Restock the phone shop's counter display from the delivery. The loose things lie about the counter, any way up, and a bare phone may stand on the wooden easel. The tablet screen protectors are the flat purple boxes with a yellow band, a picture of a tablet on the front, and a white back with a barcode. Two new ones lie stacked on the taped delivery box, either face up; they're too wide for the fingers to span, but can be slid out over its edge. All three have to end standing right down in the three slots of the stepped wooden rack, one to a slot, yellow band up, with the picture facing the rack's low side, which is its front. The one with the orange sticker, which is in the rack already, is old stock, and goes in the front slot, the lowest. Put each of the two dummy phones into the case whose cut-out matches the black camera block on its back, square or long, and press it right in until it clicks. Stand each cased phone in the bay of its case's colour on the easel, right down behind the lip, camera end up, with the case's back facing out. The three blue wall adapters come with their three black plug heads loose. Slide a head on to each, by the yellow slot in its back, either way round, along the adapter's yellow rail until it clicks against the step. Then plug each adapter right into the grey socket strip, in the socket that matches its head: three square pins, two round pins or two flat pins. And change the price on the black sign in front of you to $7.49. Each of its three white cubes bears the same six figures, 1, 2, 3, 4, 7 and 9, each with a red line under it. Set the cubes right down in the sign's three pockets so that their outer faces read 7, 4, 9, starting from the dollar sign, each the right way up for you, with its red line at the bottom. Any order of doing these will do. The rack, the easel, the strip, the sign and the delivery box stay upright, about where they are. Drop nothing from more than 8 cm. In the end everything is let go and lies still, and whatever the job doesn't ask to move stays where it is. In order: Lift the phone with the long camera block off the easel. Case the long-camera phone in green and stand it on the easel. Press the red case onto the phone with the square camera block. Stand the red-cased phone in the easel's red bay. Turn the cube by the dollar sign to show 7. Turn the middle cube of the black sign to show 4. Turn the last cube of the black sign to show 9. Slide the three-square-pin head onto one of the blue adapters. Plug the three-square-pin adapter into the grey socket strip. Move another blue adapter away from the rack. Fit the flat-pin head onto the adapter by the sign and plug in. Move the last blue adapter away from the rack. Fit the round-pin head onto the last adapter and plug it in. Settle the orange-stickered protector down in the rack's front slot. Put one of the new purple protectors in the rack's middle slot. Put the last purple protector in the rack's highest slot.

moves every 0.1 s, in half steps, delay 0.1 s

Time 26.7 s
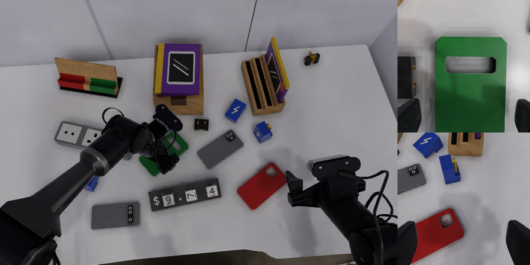C568 R558662294487572568598500519079 L477696316519597518568501426082

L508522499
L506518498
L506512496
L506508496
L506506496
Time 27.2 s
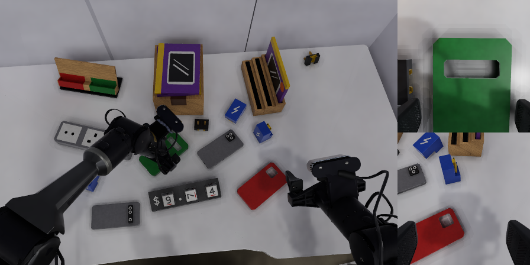C568 R558662294487572568598500519079 L477698316519596518568500426082

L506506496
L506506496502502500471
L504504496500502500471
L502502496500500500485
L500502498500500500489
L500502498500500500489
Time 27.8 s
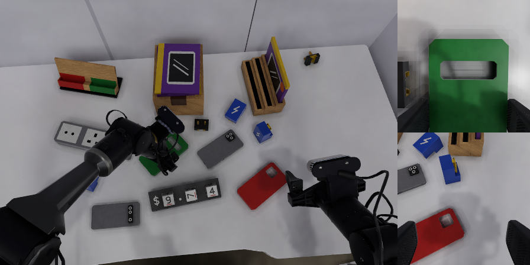C568 R558662294487572568598500519079 L477699316519596519567501426065

L500502498500500500489
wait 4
L500492498
L498484498
L493460482498506502490
L488434465498512502490
L469420428498524502490
L453416401500534500490
L434432383502546498490
